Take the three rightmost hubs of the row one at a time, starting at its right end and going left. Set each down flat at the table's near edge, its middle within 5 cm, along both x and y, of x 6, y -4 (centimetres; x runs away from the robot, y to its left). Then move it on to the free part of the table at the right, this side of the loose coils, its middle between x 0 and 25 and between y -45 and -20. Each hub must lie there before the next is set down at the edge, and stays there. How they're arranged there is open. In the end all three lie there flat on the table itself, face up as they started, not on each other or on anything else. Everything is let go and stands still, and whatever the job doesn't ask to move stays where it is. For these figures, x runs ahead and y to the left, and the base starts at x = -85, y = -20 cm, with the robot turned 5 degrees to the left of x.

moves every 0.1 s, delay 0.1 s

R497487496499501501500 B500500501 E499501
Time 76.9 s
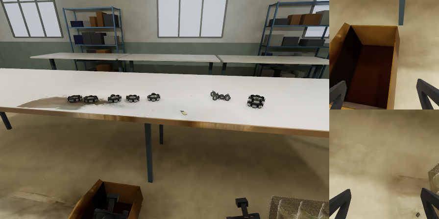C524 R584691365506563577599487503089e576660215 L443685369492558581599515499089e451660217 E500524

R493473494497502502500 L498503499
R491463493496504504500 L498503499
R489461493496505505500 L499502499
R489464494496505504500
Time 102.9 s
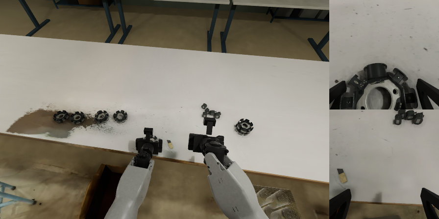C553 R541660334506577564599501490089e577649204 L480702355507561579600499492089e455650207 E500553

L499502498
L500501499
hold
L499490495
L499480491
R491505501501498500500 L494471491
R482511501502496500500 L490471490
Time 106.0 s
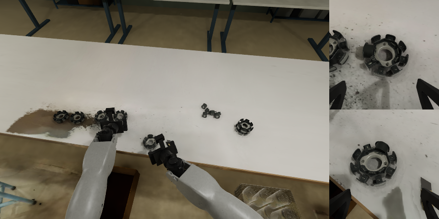C553 R490695340463563569588500547089e587647227 L431693379492561579599500510089e441647228 E500553

R491500504 L502502507
R493500504 L503503506
R495499503 L502503503
R497498502
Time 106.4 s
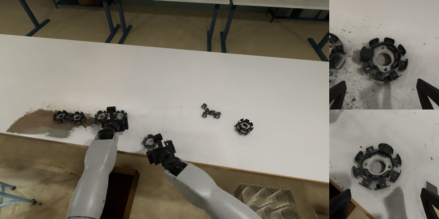C553 R488695341463562569588500547089e585648228 L431694381492561579599500510089e441647230 E500553

R498498501
R498498501
R498498501
R499498501
R499498500
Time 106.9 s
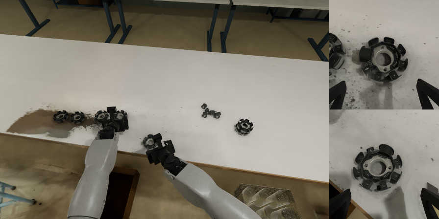C553 R487695341463562569588500547089e584648229 L431695381492561579599500511089e442647231 E500553

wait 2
R494505504
R488512508
R483515513
R481513517
R483509521
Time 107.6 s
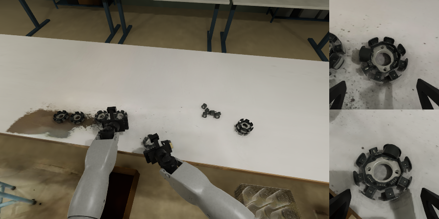C553 R481702346463562569588501547089e578647234 L431695381492561579599500511089e442647231 E500553

R485506523
R489502521
R492500517
R496499509500500500478
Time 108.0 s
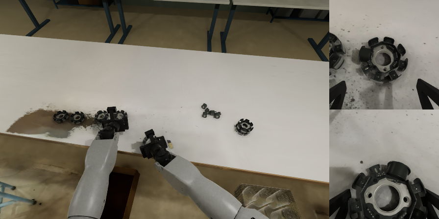C553 R477704353463562569588501547089e572647239 L431695381492561579599500511089e442647231 E500553

R499499503500500500478
R501499500500500500484
R501499500500500500484
R501500500500500500484
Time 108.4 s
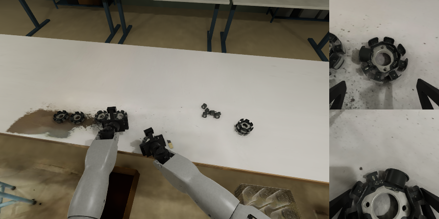C553 R477704354463562569588501547083e572646240 L431695381492561579599500511089e442647231 E500553

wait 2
R501488498
R502476497
R508468500
R517467503501502501490
R532477509501504500490e515500491
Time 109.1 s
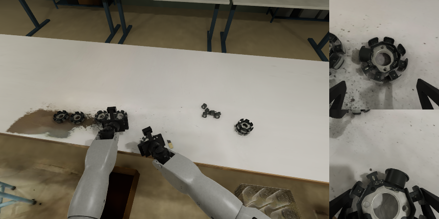C552 R477695352461563567587502549083e575647239 L431695381492561579599500511089e442647231 E500553

R539488511501505499490
R539496509501506499490
R537500506500506500490
R536500506500506500490
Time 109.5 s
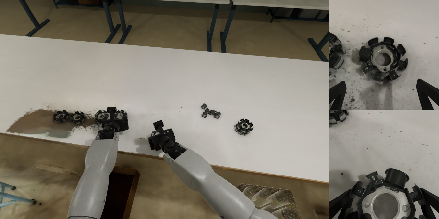C552 R492692356467563571591500542083e580647236 L431695381492561579599500511089e442647231 E500553

R538497509501507500490
R537495510501508500490
R538495511501508500490
R537496510501508501490
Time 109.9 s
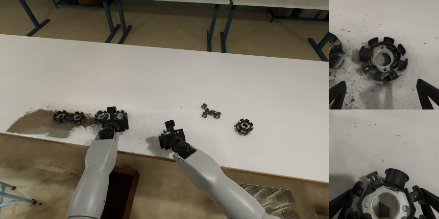C552 R507693359475563574594500533083e585647233 L431695381492561579599500511089e442647231 E500553

R536496509501508501490
R537496509501508500490
R537497508500508500490e503500491
R537496509500508500490e502500491
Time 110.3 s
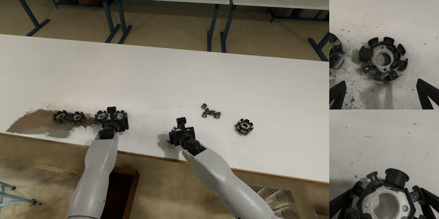C552 R521692364482562576597501522083e588647231 L431695381492561579599500511089e442647231 E500553

R536497508500508500490
R533497507501507500490
R534496508501507500490
R538495510501507500490
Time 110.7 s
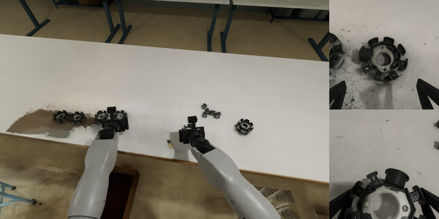C552 R534693366489563577599501513083e590647228 L431695381492561579599500511089e442647231 E500553

R541495511501506500490
R540497510501505500490
R537498509501505499490
R524499506500503499490
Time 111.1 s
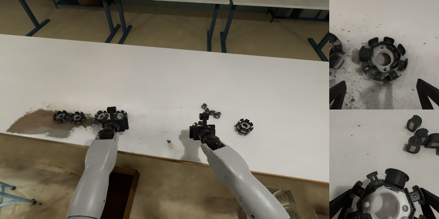C552 R550692370497562578600499505083e593646228 L431695381492561579599500510089e442647231 E500553

R519500504
R519501505e504498499
R520501506e504498500
R520501505
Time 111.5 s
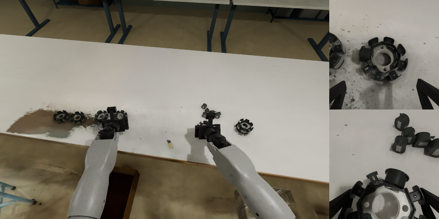C552 R556694372496563578600500504083e596646228 L431695381492561579599500510089e442647231 E500553

R511499503
R506500503
R506501503
R507502503
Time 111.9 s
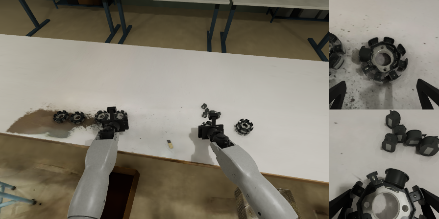C552 R559696371497563577600500504083e597645228 L431695381492561579599500510089e442647231 E500553

R507501504
R507501504
R507501504
R505498504
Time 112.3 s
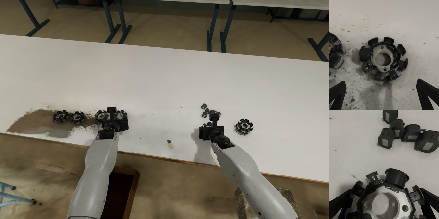C552 R560699372497563577600500504083e597645229 L431695381492561579599500510089e442647231 E500553

R504496504
R502494504
R502493504
R502494504
R502494504
R502494504
R502494504
R502494503
R501495502
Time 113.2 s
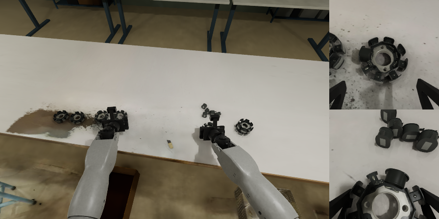C552 R561699372497563578600500504083e597645229 L431695381492561579599500510089e442647231 E500553

R501496502
R501496501
R501496501
R501496502
R501497501
R501497501
R501496501
R501497501
R501497501
R501497501
R501503501 L501505507
R501510501 L502512513
R501513501 L502515519
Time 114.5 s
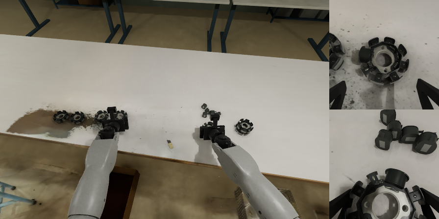C552 R562700373497562578600500504083e597645229 L431697383492561579599500511089e442646234 E500553

R500512500 L502514523
R498505499500501501514 L499509525
R497499501501501501508 L497505526
R497499500500500500506 L498501522
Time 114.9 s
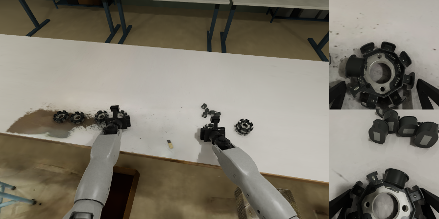C552 R562703373498562579600500503088e597645230 L431703392492561579599500511089e444644243 E500553

L498499517
R500491495 L500499509500500500478
R500481491 L500499503500500500478
R496473486 L501500500500500500484
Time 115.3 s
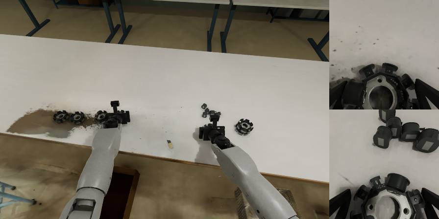C552 R560698373496561579600500504089e597645229 L431702397492561579599499511084e444642249 E500553

R499474482 L501500499500500500484
R491484477 L500489498500500500484
R482490474 L501478497
R476496473 L506471492
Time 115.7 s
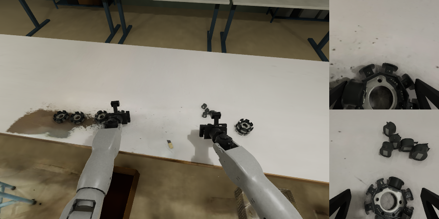C552 R559688368498560580600499503089e598645223 L432701395493563578600499510084e444643247 E500553

R470499473 L510467489
R467503473e480505480 L517474484502501500490
R468502474e479505480 L524485480501502500490
R469503474 L528495476500503499490
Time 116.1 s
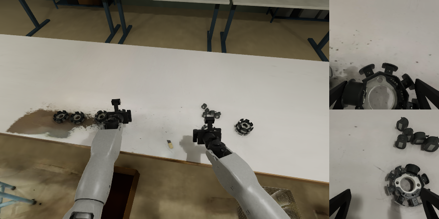C552 R547686359498560580600499503089e593647217 L437690390493561579600500509084e445645239 E500553

R469502475 L529499475500503499490
R473501477 L530501475500504500490
R475501478 L529499476500504500490
R485502485 L527496477501504500490
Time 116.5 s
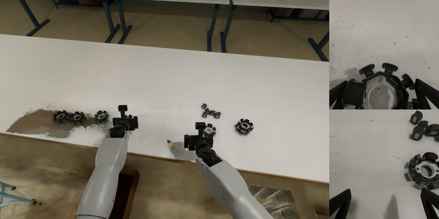C552 R536685351497560580600500504089e588648212 L450693379498563578600499503084e447648229 E500553

R495504492 L527494478501504500490
R500504496 L526495478501504500490
R502503497 L526497477501504500490
R502502497 L526497477501503501490
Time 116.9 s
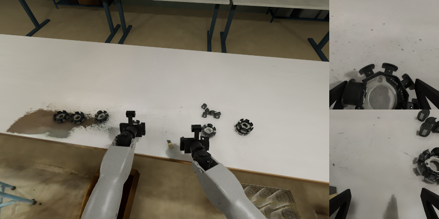C552 R533686350496561579600501504089e586649211 L460692371503562578600499497084e449649220 E500553

R502502498 L528496477501503500490
R501502498 L529496477500503500490
R501502498 L527497479500503500490
R501502498 L516497487
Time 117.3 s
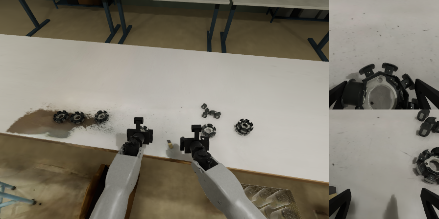C552 R534686350496561579600501504089e586649211 L471693361506562578600499493084e451650213 E500553

R501502498 L512498489
R501501498 L512499490
R501501498 L513499491
L511499492501501500490
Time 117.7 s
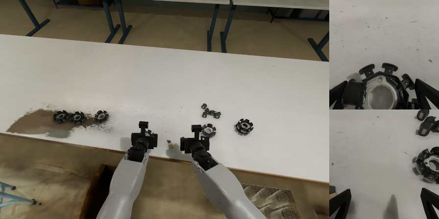C552 R534686349497561579600500504089e586649211 L476694357506563578600500493084e453650209 E500553

L508497496
L503498498
L503499500
L502502499
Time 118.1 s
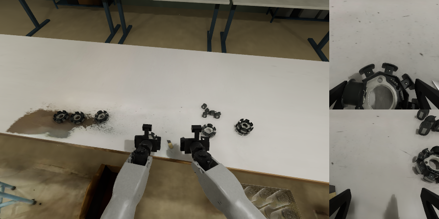C552 R534686349497561579600500504089e586649210 L479695355507562578600499491084e453650207 E500553

L503503498
L503503498
L503503498
L502501500
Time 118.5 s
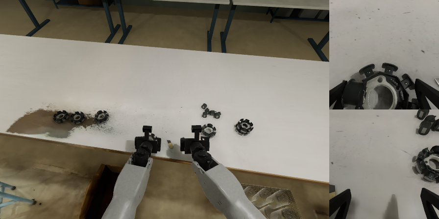C552 R534686349497562579600500504089e586649210 L479698354507562578600499491084e454650206 E500553

L501498500
L500496501
L500495502
L500495502
L500495502
L500496501
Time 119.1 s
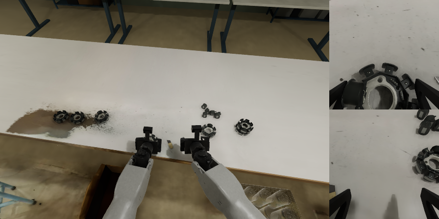C552 R534686349497562579600500504089e586649210 L480699354507562578600500491084e454650206 E500553

L501496501
L500497501
L500498500
L500498500
L500498501
L500498501
L500498500
L500498500
L500498500
L500498500
L500498500
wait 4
L500506501
L500512501
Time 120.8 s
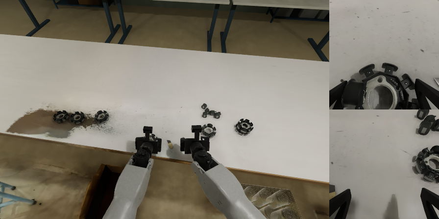C552 R534686349497562579600500504089e586649210 L480698354507561579600500492084e454650206 E500553

L500514500
L500512500
L501506500500500500514
L501503500500500500507
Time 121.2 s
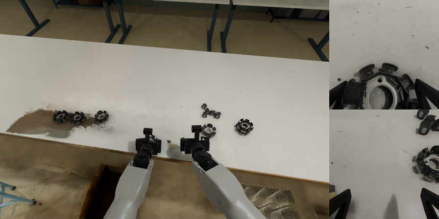C552 R534686349497562579600500504089e586649210 L479702354506561579600500492084e454650207 E500553

L501502500499500500506
L501503499
L501503498
L501504498
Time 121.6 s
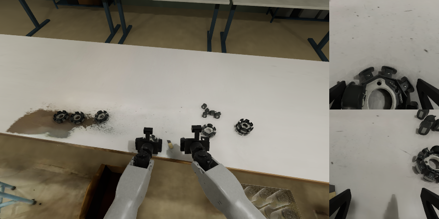C552 R534686349497562579600500504089e586649210 L480701355506560580600500492089e455650207 E500553

L500504497
L500504497
L500504498
L500494494
L500484490
L496475489
L492475487
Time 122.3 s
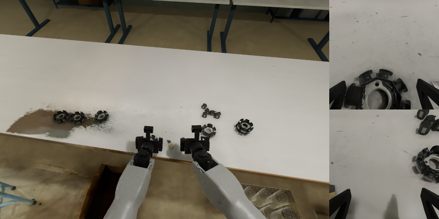C552 R534686349497562579600500504089e586649210 L481692353508559580600499491089e453649204 E500553

L479484492
L468491499499498500500
L463499503498497500500
L464502504498497500500
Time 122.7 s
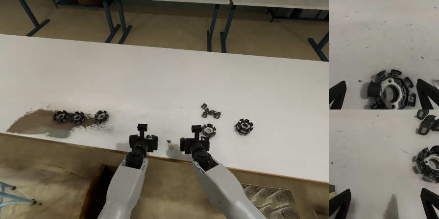C552 R534686349497562579600500504089e586649210 L470688353505559580600499494089e450649203 E500553

L468503506498497500500
L467504508498496500500
L466504508498496500500
L466504508498495500500
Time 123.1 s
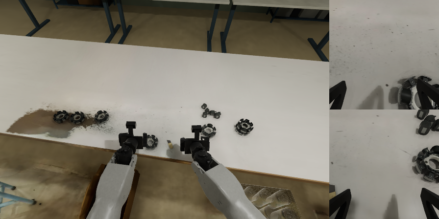C552 R534686349497562579600500504089e586649210 L458687356501559580600499500089e447649205 E500553

L466505507498495500500
L467505507498495499500
R490499497500498501500 L466505507498495500500
R479500494500496501500 L465504508499495500500
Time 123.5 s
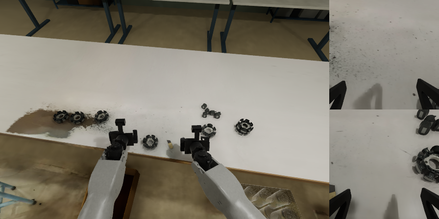C552 R534686349497562579600500504089e586649210 L444688360495560580600500507089e445649208 E500553

R471501491500492500500 L466504508499495499500
R465501490500489500500 L466504508498495499500
R466501491500488500500 L466504508498495500500
R470499494501487499500 L466503509499496500500
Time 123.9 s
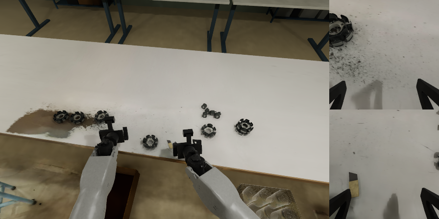C552 R520688343486562577598501518089e587649211 L431689364489560579599500514089e442648212 E500553

R471499495501487499500 L466503508499496499500
R472500494501487499500 L465503508499496499500
R470501493500487500500 L465503509499497500500
R469501493500488500500 L467503509499498500500
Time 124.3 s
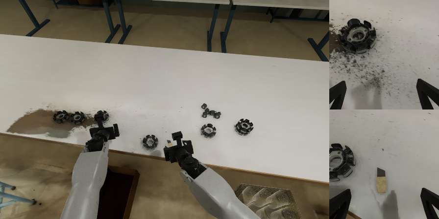C552 R507689340471562573593501536089e589648215 L418689367485560578598499519089e439647217 E500553

R470501497501490499500e494500511 L466504511
R470502498501491500500 L467504511
R479501499500495500500 L478503507
R480501502 L486505509
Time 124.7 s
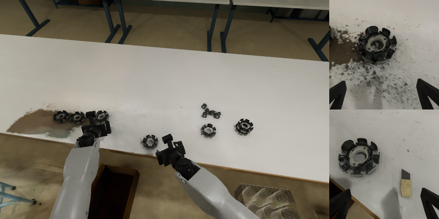C552 R497691337464562569589500546089e588648218 L406690372483560578598500521089e434646223 E500553

R482502505 L492509512
R482503505 L493510512
R482500503 L495506511
R489499502 L496504506
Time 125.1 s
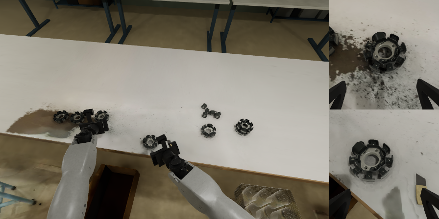C552 R491693338463563569588500547089e584649220 L404692376484560578598499521089e433645227 E500553

R492499504 L497505503
R493500505 L500506504
R493501506 L501508504
R491500505 L502506505
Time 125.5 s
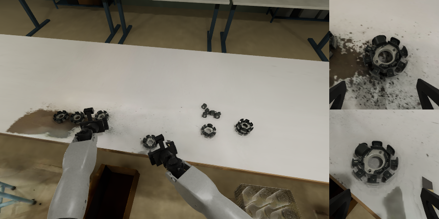C552 R490695340463563569588500547089e581649221 L403693378484560578598500521089e433645230 E500553

R491500505 L501505505
R492500504 L501506504
R494498503 L501506501
R496497502 L501505499
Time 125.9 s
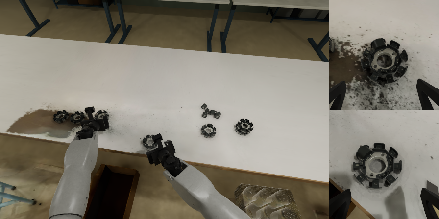C552 R488696341463563569588500547089e580649223 L403693381483560578598500521089e433644232 E500553

R497497501 L501504499
R497497501 L500504498
R498497501 L501502499
R498498501 L501502499
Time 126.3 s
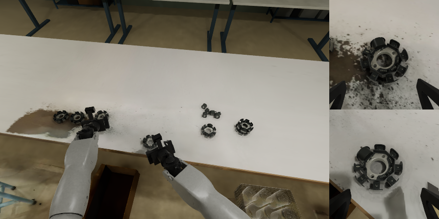C552 R487695341463562569588500547089e579649223 L403694380483560578598500521089e433644233 E500553

L501502499
L501501499
L501501499
L501502499
L501502499
L501502499
L501502498
L500502498
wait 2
R494505504
R489512509
R484515514
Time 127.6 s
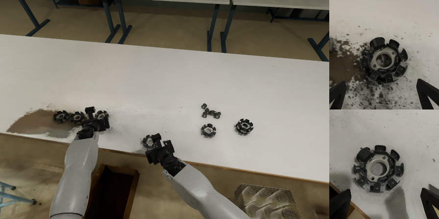C552 R485699343464562569589500546089e576649226 L404694380484560578598500521089e433644233 E500553

R482513517
R483508521
R485505523
R489502520
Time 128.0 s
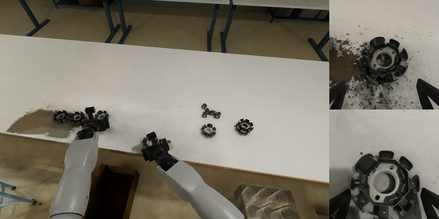C552 R479704351464562569589500546089e569648232 L403694380484560578598500521089e433644233 E500553

R492500516
R496500507500499501477
R499500502500499500477
R501499500500500500484
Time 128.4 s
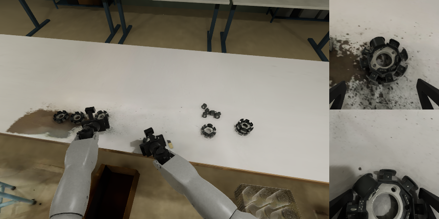C552 R477704354463562569588500547084e567648235 L404694380484560578598500521089e433644233 E500553

R500499500500500500484
R501499500500500500484
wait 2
R501488499
R502477498
R508469497
R515467498
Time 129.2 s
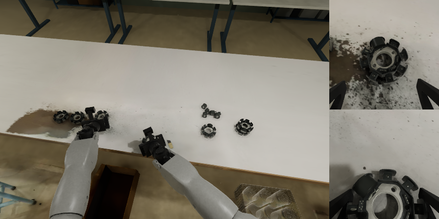C552 R476698352462563568587500549084e569648234 L404694380484560578598500521089e433644233 E500553

R529478499501503501490
R538489499500505500490
R541496497500506499490
R539501493500506500490e516501478
